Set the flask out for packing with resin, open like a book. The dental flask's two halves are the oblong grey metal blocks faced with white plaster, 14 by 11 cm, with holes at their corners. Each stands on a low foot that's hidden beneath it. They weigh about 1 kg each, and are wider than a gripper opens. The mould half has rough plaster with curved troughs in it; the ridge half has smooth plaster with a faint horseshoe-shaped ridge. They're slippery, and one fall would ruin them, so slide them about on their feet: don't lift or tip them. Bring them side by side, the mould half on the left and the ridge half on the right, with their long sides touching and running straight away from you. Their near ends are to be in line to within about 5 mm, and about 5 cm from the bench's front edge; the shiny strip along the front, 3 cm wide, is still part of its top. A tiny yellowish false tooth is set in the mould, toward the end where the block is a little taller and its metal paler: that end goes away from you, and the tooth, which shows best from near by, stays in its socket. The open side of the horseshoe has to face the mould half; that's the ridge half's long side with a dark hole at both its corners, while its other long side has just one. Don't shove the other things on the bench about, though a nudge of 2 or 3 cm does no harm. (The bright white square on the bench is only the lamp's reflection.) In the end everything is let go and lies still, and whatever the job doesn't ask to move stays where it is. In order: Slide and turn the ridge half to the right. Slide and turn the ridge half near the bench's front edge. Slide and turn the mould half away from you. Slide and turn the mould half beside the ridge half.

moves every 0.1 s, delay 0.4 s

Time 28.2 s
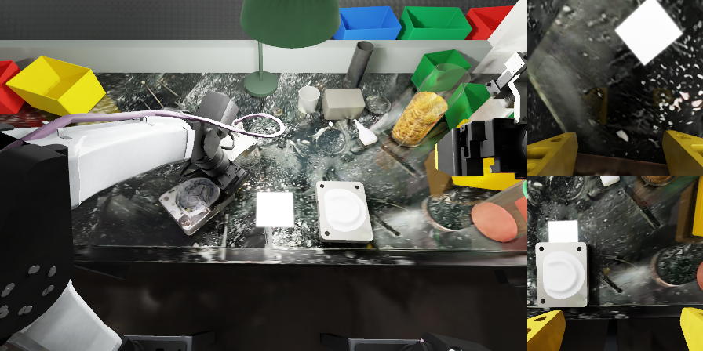C560 R576578303501590544600500498075 L478633330511596525574509433056

L478507463494524510500
L481506469494519508500
L480505473494516508500
L479505475494514507500
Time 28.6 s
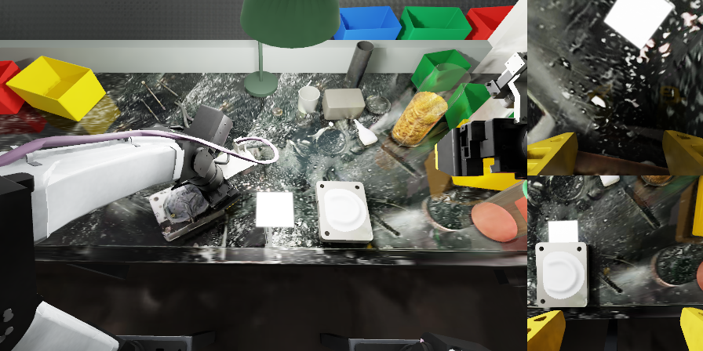C560 R576578303501590544600500498075 L476633323511596524559513421056

L479504475494513507500
L480504476494512506500
L480504478495509506500
L480505480495506505500
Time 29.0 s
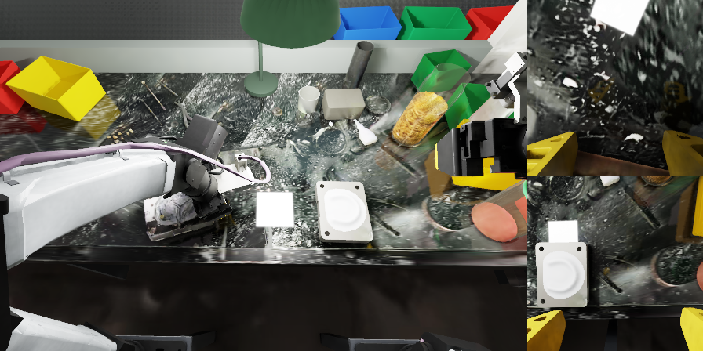C560 R576578303501590544600500498075 L473634316511597522539516409056

L479505482495505505500
L479505483495503505500
L482505484495502505500
L484504485495500505500
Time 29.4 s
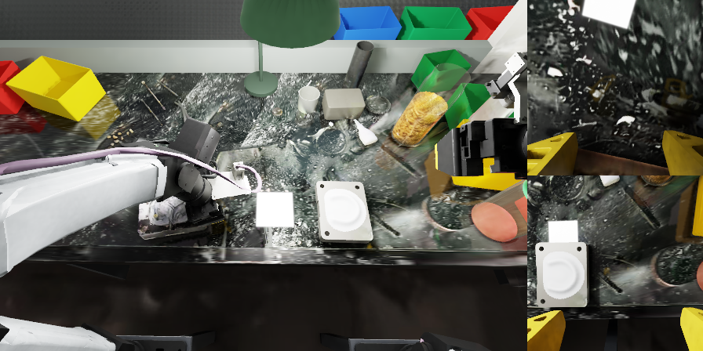C560 R576578303501590544600500498075 L471634313511597520528517405056

L486504486495500504500
L487504486495499504500
L487504486495499504500
L487504486495498504500
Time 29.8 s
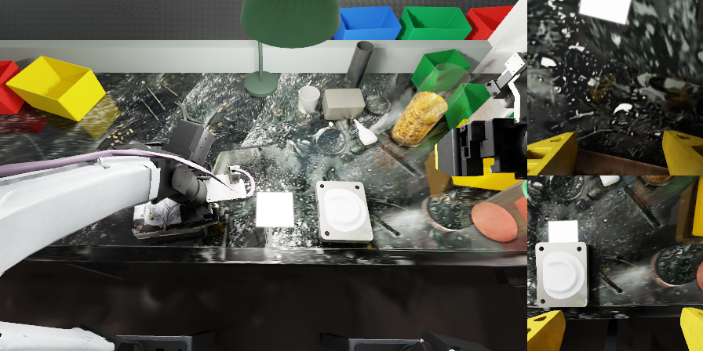C560 R576578303501590544600500498075 L469634312511597520524517404056

L488504487496498504500
L490504488496498503500
L493503491496499502500
L497501495
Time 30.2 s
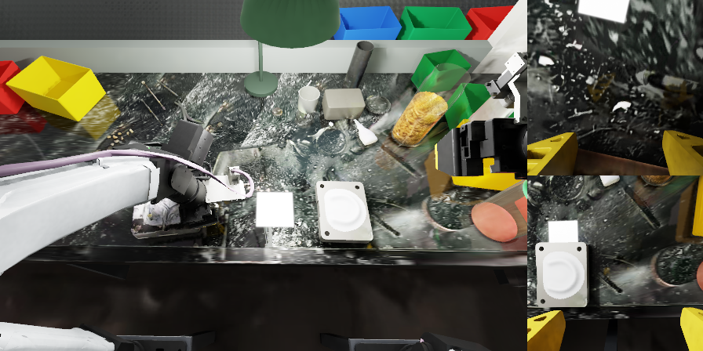C560 R576578303501590544600500498075 L468634312510598519523517404056

hold
L502500501
L503499502
L503499502
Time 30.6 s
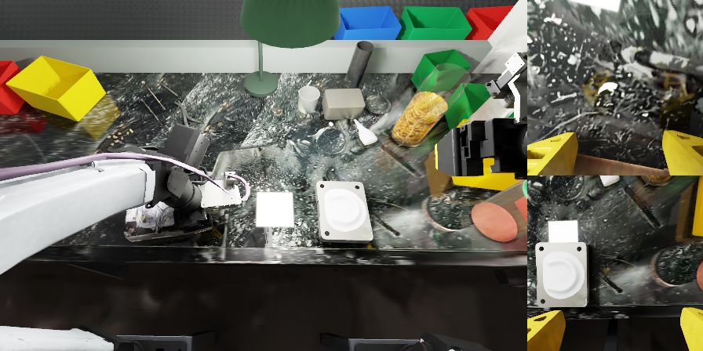C560 R576578303501590544600500498075 L465635309507599516523514404056

L503499502
L503499502
L503499502
L503499502
L502499502
L502499503
L506497504501500500520
L510495505501500500520
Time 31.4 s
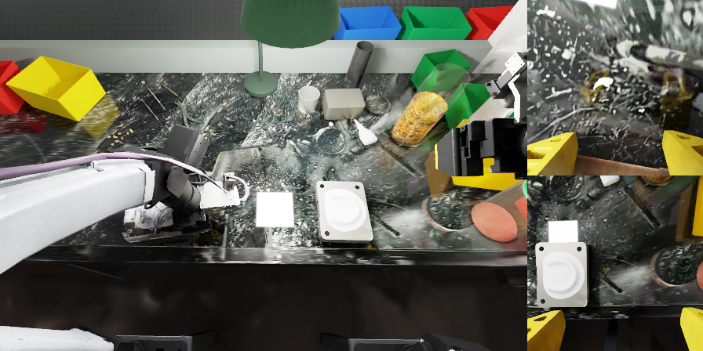C560 R576578303501590544600500498075 L464635308506599515523513404056

L512483507502500500511
L513473509
L513463510503501499500
L512457509504502498500
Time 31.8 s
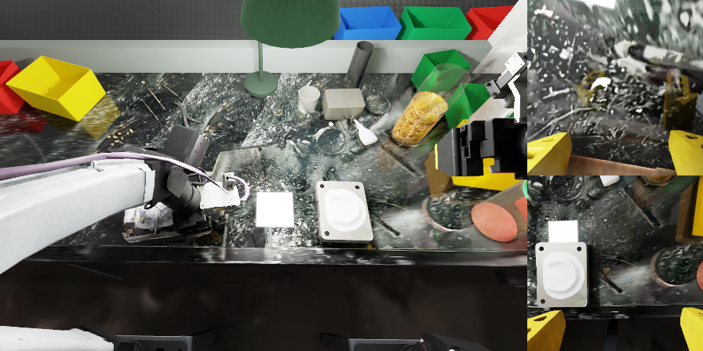C560 R576578303501590544600500498075 L465635308506599514525512404070

L506464503504496498500
L501474497503490499500
L493483488500477500500
L489484483499466500500
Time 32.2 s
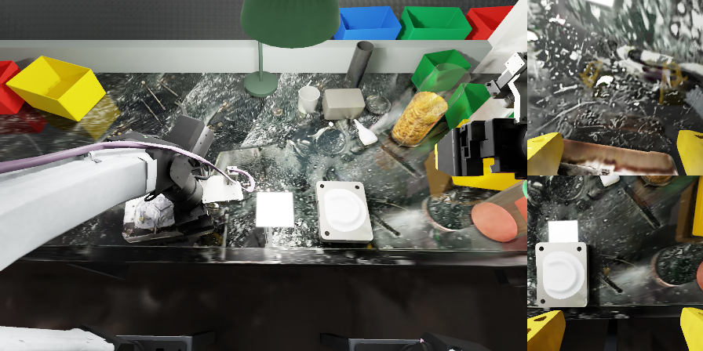C560 R576578303501590544600500498075 L466629308504599512526510404076

L484484480499457499500
L481486476498452499500
L479492473497448498500
L477497472496446498500
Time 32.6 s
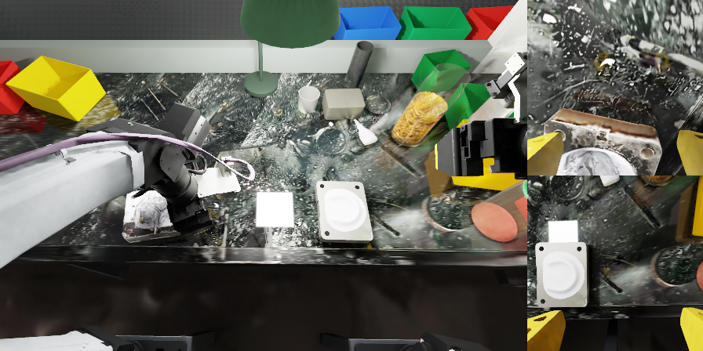C560 R576578303501590544600500498075 L464622306501599511539509408076

L477501472497445497500
L478503473498446496500
L480505474499447495500
L481507476500449495500
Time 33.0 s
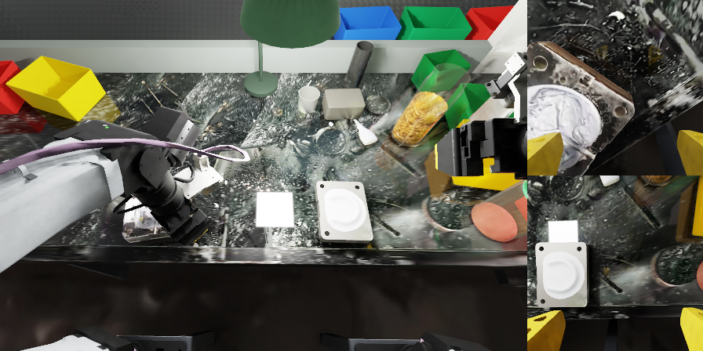C560 R576578303501590544600500498075 L459618298497600506576506436076

L488506483501459495500
L493505489501469495500
L500502498503482496500
L502501502503491497500
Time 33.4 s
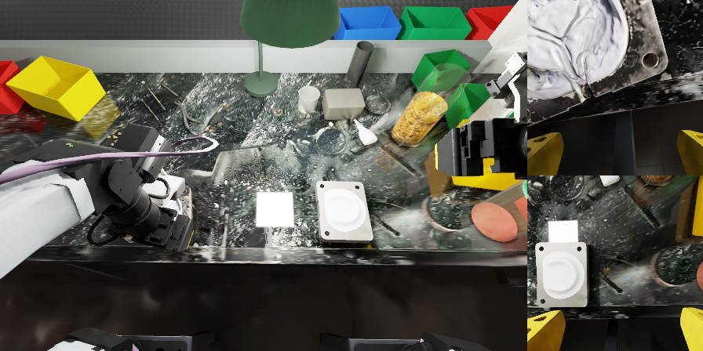C560 R576578303501590544600500498075 L449620289496600499599504485076

L504500504503497498500
L504500505503499498500
L503500505503500498500
L503500505503501498500
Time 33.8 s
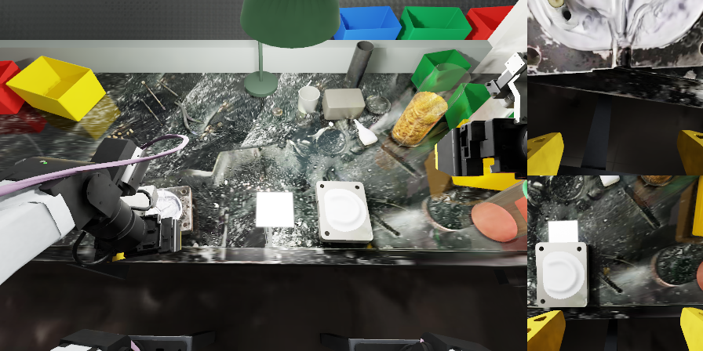C560 R576578303501590544600500498075 L445621284499600496599502516076

L503500505503501498500
L502500505503501499500
L501500504
L500500502
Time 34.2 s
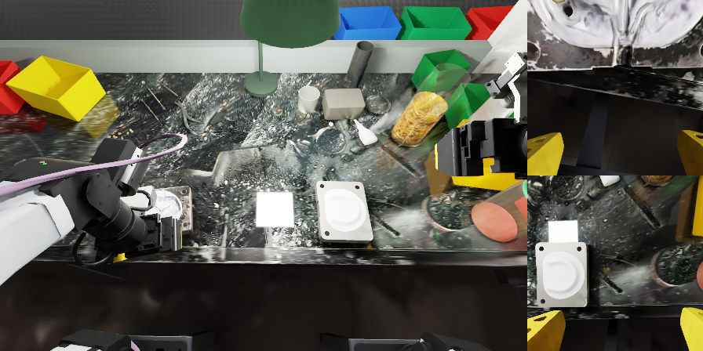C560 R576578303501590544600500498075 L446621284500600496598501520076

hold
hold
hold
hold
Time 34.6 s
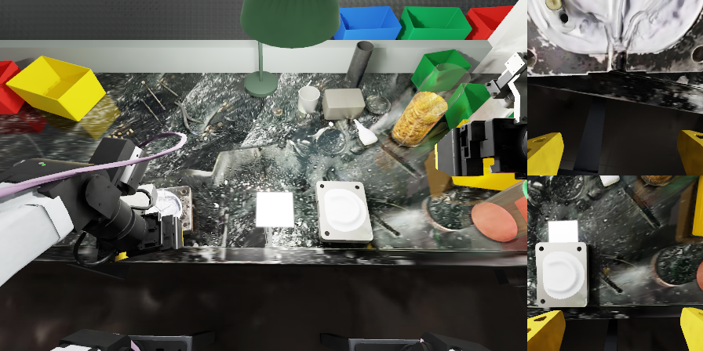C560 R576578303501590544600500498075 L446621285501600498598500520076

L500507501
L499514502
L499523504500499500500
L499528507
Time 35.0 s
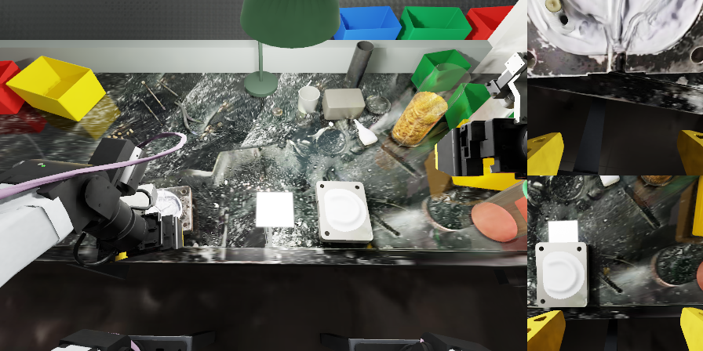C560 R576578303501590544600500498075 L446621285501600499598499520076

L499526508
L499522509
L499513514
L498508517
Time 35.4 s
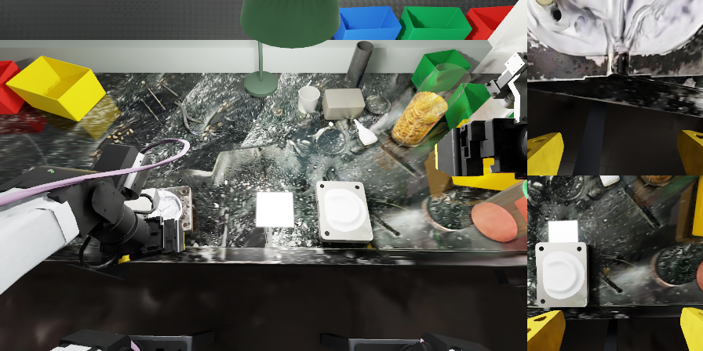C560 R576578303501590544600500498075 L446626284501600498598500520076

L496504520501502500500
L494500522501504500500
L491497525502512500500
L488497524502519500500
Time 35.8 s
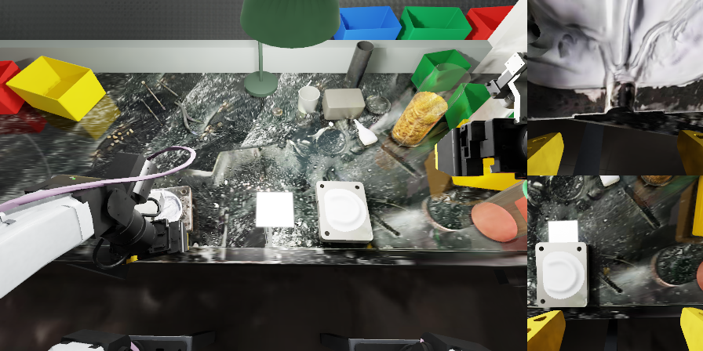C560 R576578303501590544600500498075 L446632286501600498598500520076

L487498525502525500500
L487498529503528500500
L488498532504529500500
L489498535505530500500
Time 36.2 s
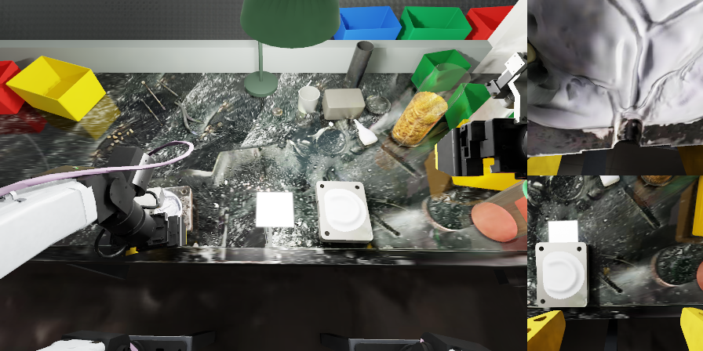C560 R576578303501590544600500498075 L444633290501600496599500516076

L490497537505530499500
L491498538506530499500
L492498538506530499500
L494499538506530499500
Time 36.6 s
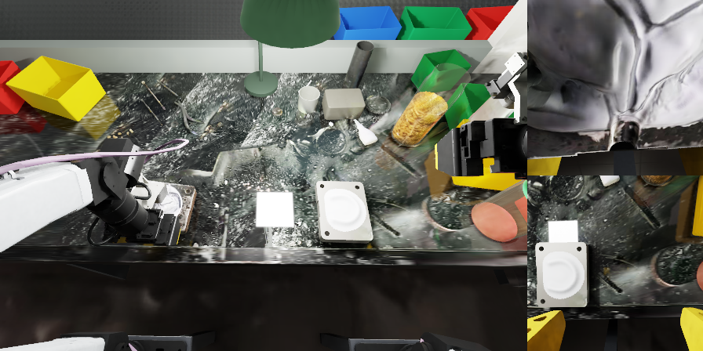C560 R576578303501590544600500498075 L440633293501600493600499492076

L496499538505530499500
L498499538505530499500
L500499538505529499500
L501500536504529498500
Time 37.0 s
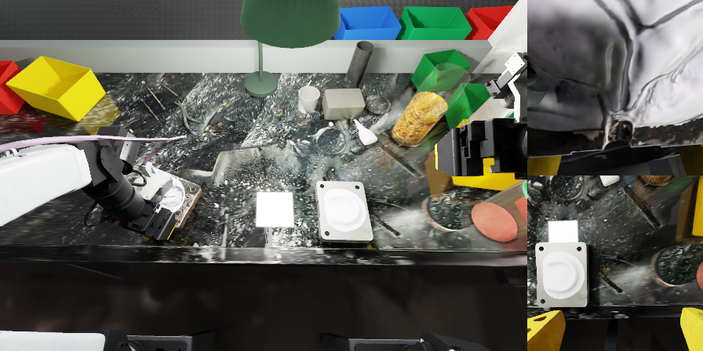C560 R576578303501590544600500498075 L437633299500600493595497469076

L503500536504529498500
L505501535503529498500
L508501533503529498500
L510501532503529498500
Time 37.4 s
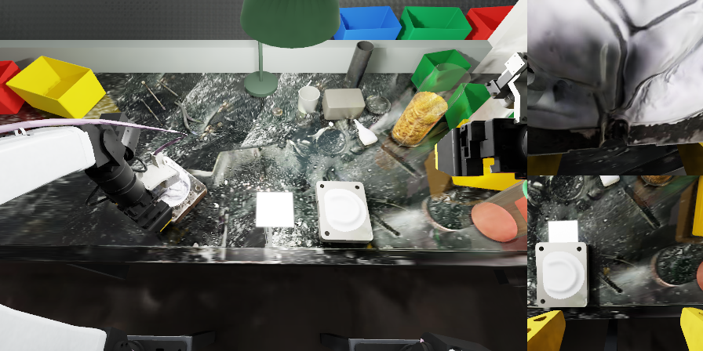C560 R576578303501590544600500498075 L436633307499600494581497442076

L513501531502529498500
L516502530502530497500
L519502529501530497500
L521503526501530497500
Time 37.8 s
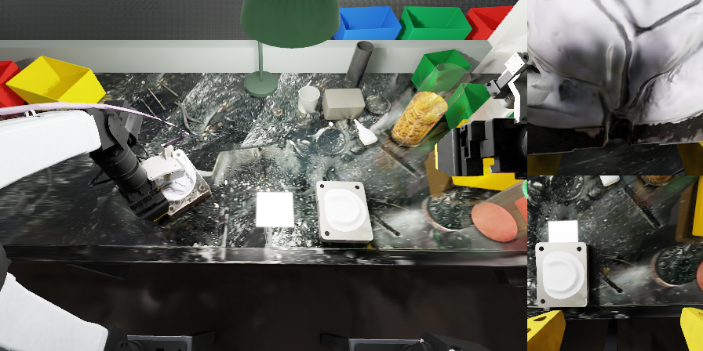C560 R576578303501590544600500498075 L435633315498600495563498423076

L523503524500530497500
L524504522499529497500
L525504521499529496500
L527505519498529496500
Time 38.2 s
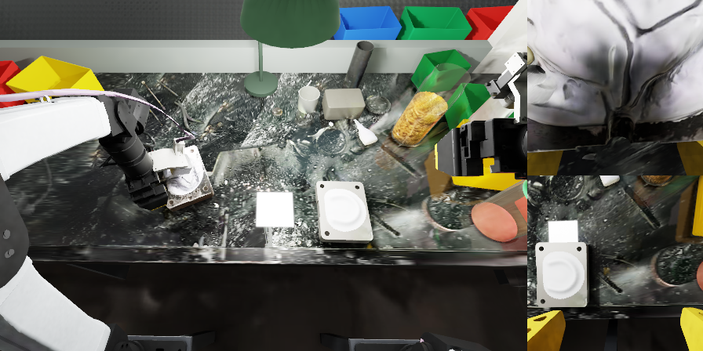C560 R576578303501590544600500498075 L437632322497600497541499409076

L529505516498529496500
L530506514497529496500
L532506511497529496500
L532507509496529496500
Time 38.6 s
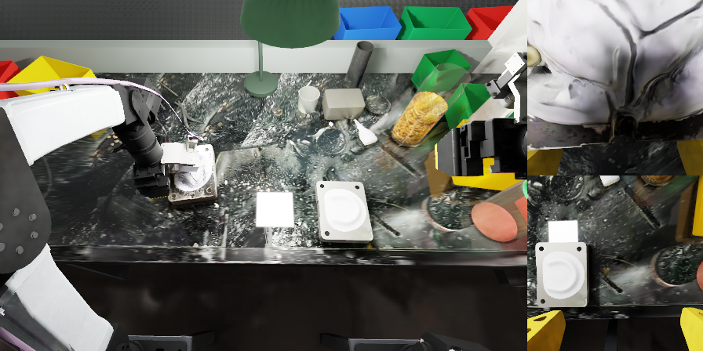C560 R576578303501590544600500498075 L441632329496600500515500401076

L533507506496529496500
L534508504495529496500
L535508501494529496500
L534509498494529497500
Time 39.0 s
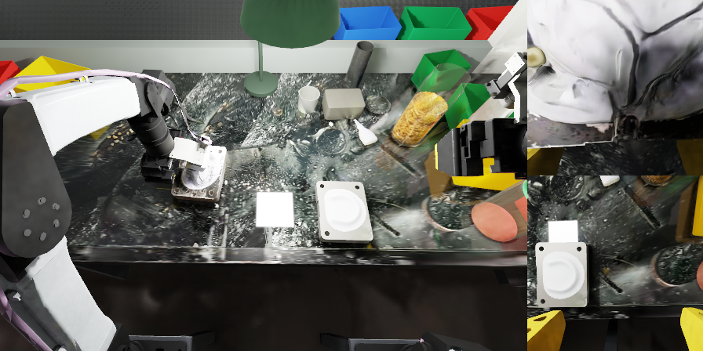C560 R576578303501590544600500498075 L446631335496600502489501401076

L528509495494522497500
L526510492493518497500
L524510491493516497500
L523510491493514497500
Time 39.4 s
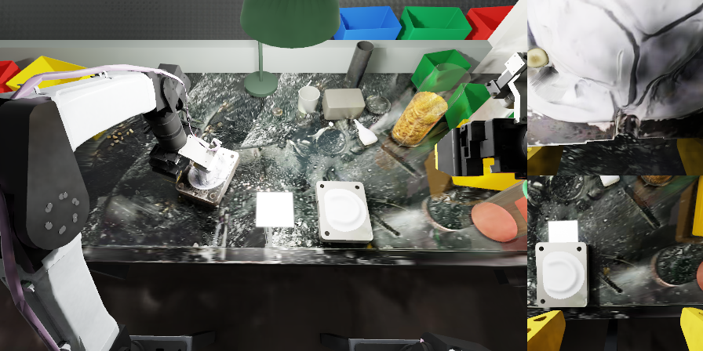C560 R576578303501590544600500498075 L452631339496600504464502407076

L522510490493512497500
L521511488492509497500
L520511486492506497500
L520511484492503497500
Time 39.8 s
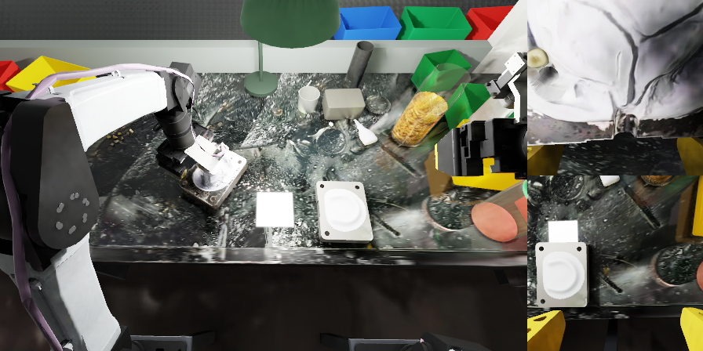C560 R576578303501590544600500498075 L456631339496600505449502414076

L520511483492502497500
L518511484492502497500
L515511484492501497500
L513511485492501497500
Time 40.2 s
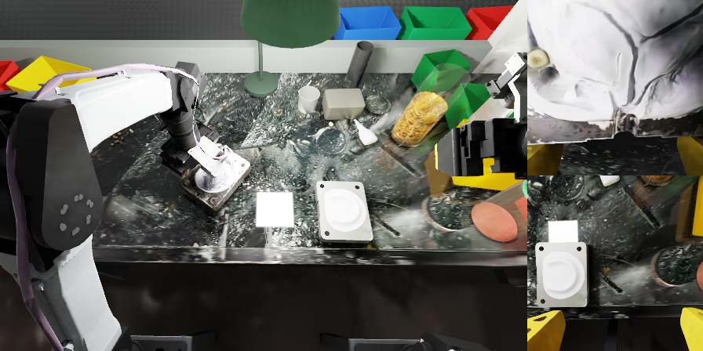C560 R576578303501590544600500498075 L459630339496600506443502418076

L513511485492501497500
L513511485492501497500
L512511485492501497500
L509510487493501497500
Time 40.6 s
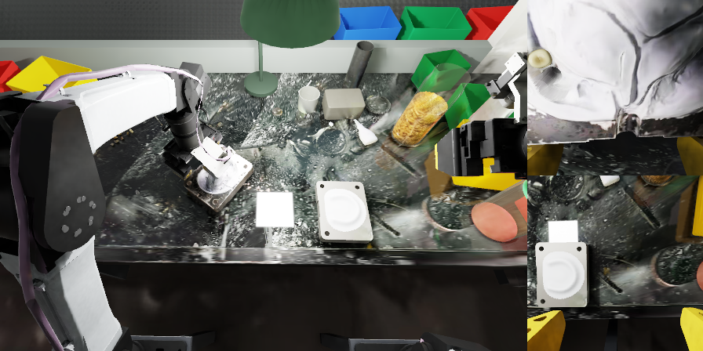C560 R576578303501590544600500498075 L460630339496600506442502419076

L505508490494500498500
L501504494497500499500
L498501498
L498499500
L498498502
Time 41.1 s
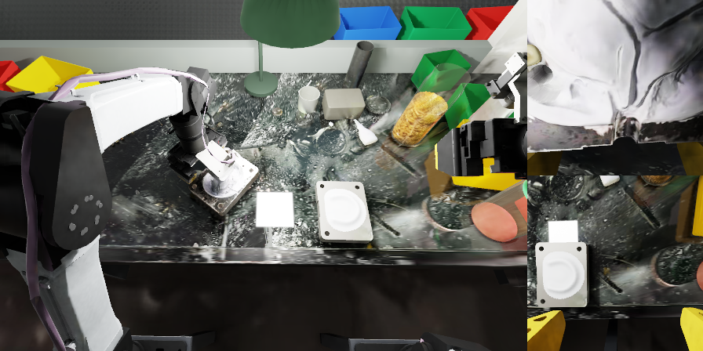C560 R576578303501590544600500498075 L463633336498600501441499419076

L498497503
L498497503
L498497503
L498497503
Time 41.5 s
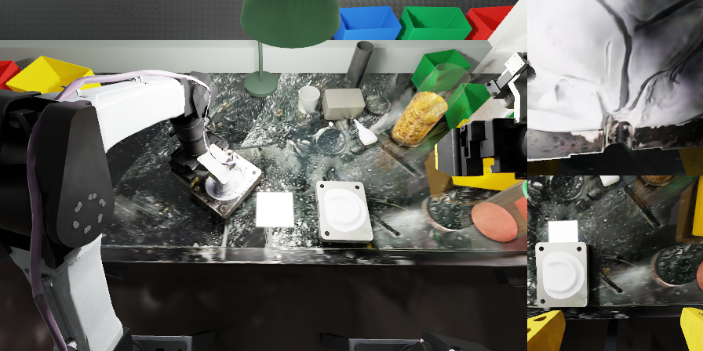C560 R576578303501590544600500498075 L464634335499600498441498419076

L498497503
L498497503
L498497503
L502497499501501501500
L507498496501503501500
L512498492
L516498488
L521496484
L524495484
L526495484
L528495484502498498500
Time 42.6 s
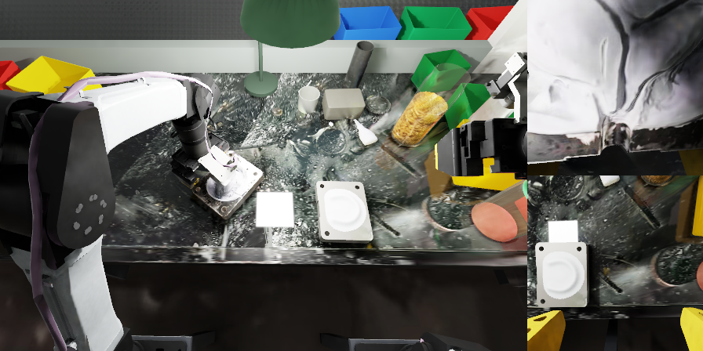C560 R576578303501590544600500498075 L465634334498600497440497420076

L527495484503498497500
L526495486503498497500
L522495486503491497500
L518495485503484497500
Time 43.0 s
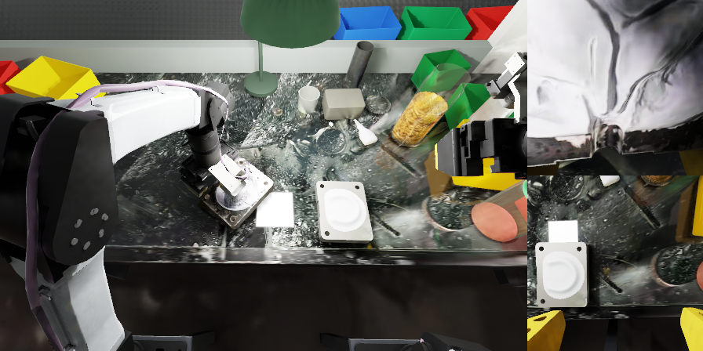C560 R576578303501590544600500498075 L471634328496600496438495422076

L515495484503477497500
L515494484503474497500
L514494492504480497500
L514495494504480496500
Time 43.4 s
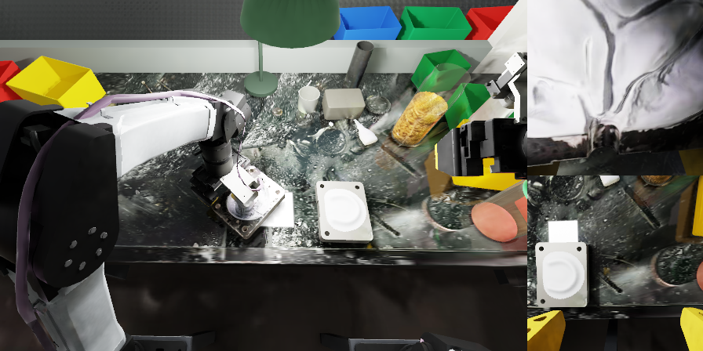C560 R576578303501590544600500498075 L476634322496600496438494421076

L514495496505480496500
L515495496505480496500
L514494500505485496500
L514494503505486496500
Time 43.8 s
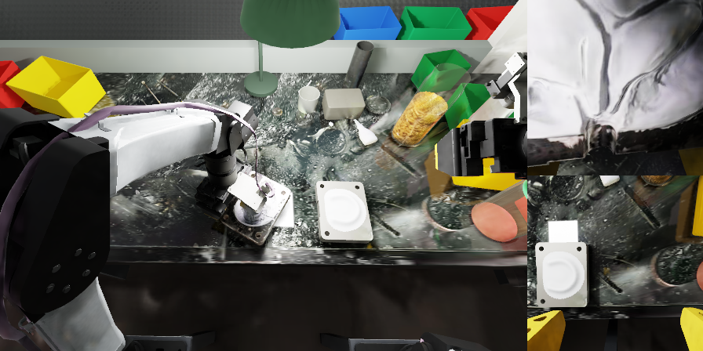C560 R576578303501590544600500498075 L479634315495600495456493410076

L514495503506487496500
L514495502506486496500
L515494502506486495500
L515494504506487495500
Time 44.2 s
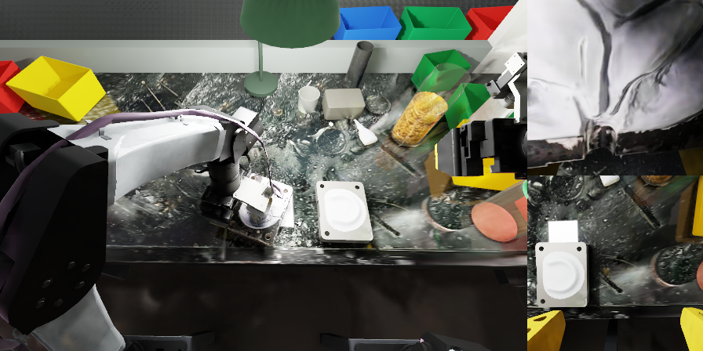C560 R576578303501590544600500498075 L480634311494600494470493405076

L513494506506490495500
L512494508506493495500
L511494510506496495500
L510494511506497495500
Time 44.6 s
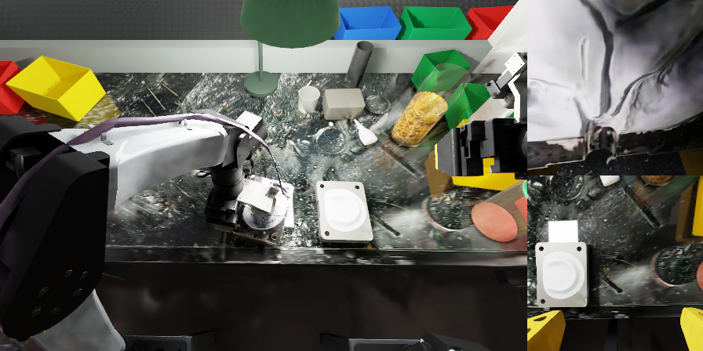C560 R576578303501590544600500498075 L482634309494600493479492402076

L510494511506497495500
L510494511506497495500
L509494510506498495500
L508495509505499496500
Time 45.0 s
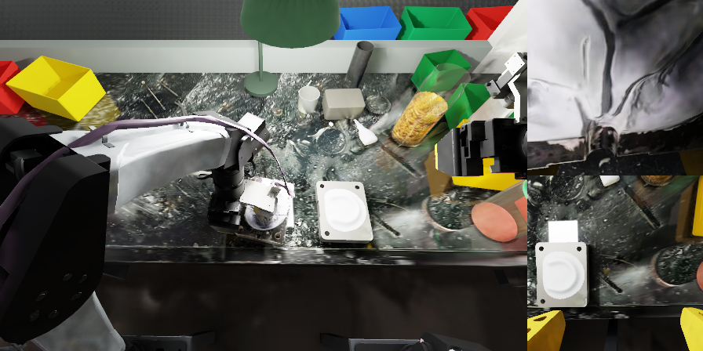C560 R576578303501590544600500498075 L482634308494600493485492401076

L505497506504499497500
L503500504
L501501502
hold
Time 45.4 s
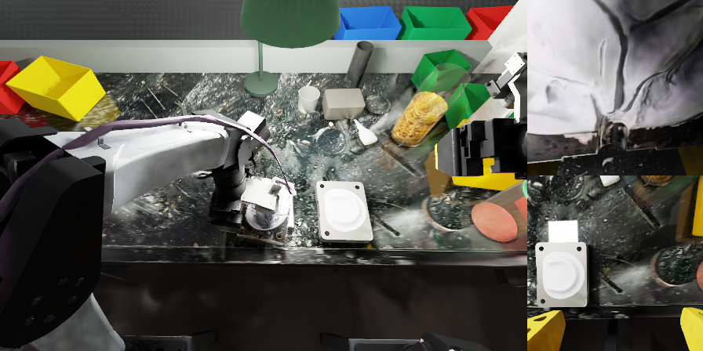C560 R576578303501590544600500498075 L484633309497600495487495401076

hold
hold
hold
hold
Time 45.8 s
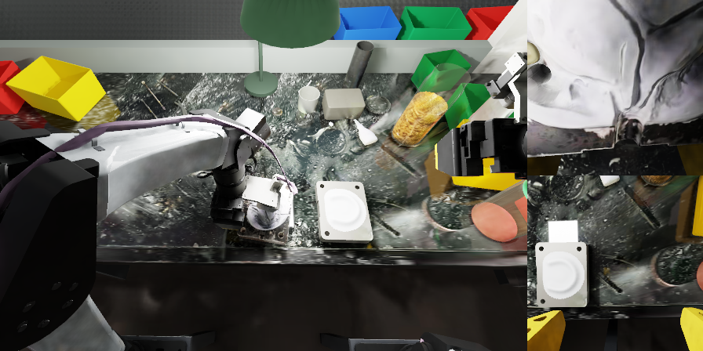C560 R576578303501590544600500498075 L485633310499600498488498401076

L504500496499497501500
L508500493499494501500
L513500489499489501500
L515500487499485500500
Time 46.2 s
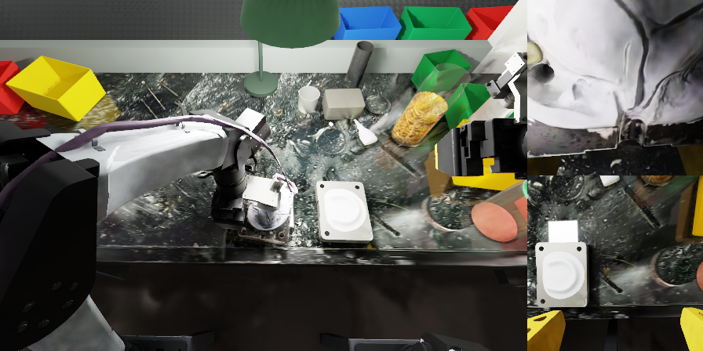C560 R576578303501590544600500498075 L485633311499600498488498401076

L515500488499483500500
L515500490499483500500
L515500494499488500500
L516500497499492500500
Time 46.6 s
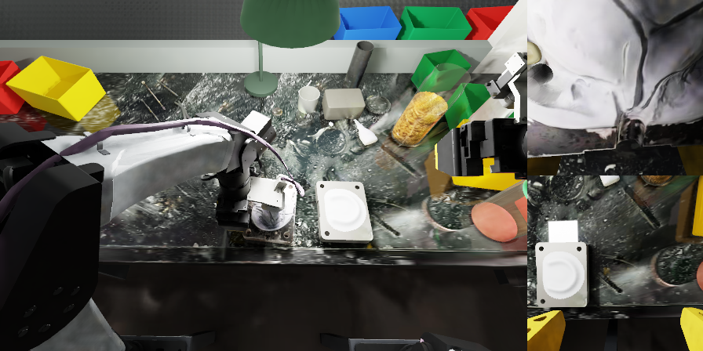C560 R576578303501590544600500498075 L487633309499600499494499400076

L517500501499495501500
L518501503499496501500
L518503506499501501500
L515504507499505501500
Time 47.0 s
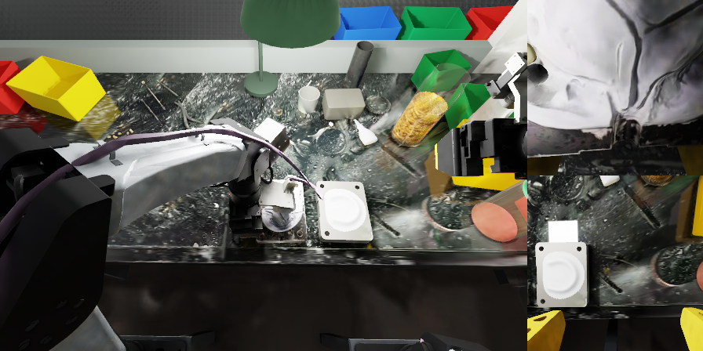C560 R576578303501590544600500498075 L492633306499600499506499400076

L510505507498505501500
L508506506498505502500
L509506504498505502500
L509506504499505502500
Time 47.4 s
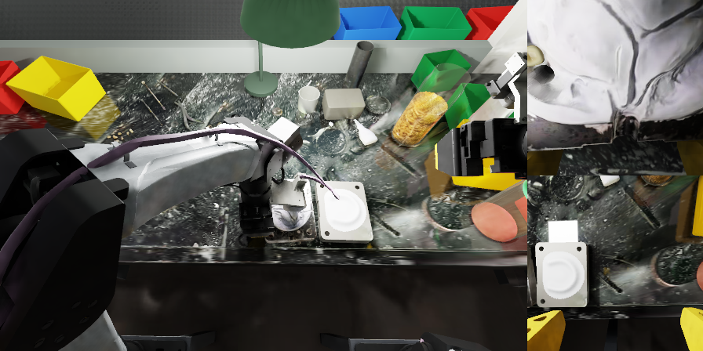C560 R576578303501590544600500498075 L497632306500600499509499400076

L510506503499504501500
L511506502499503501500
L511507502499503501500
L511507502499503501500
